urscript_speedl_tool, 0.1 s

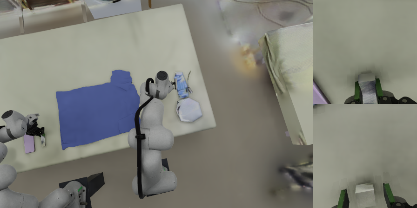R 38 1418 368, 1 100 0, 14 0 -99, 54. L -893 1432 8, 9 93 -37, 97 0 23, 22. Camera 1449, 0 98 17, 100 0 0

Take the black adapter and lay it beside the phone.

speedl(in_tool([0.001, 0.006, 0.050, -0.03, 0.00, 0.02]), a=5) # right
rq_move(212) # right
speedl(in_tool([0.000, -0.003, 0.004, 0.00, 0.00, 0.00]), a=5) # left
rq_move(119) # left
